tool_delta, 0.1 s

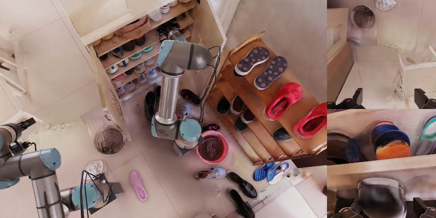R 8 1297 985, -31 50 81, -93 -1 -36, 87. L -620 993 233, -24 88 40, -86 0 -51, 87. Camera 1979, 0 95 30, 100 0 0

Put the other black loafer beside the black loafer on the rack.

R500504499500500500501 L500500500500500500501
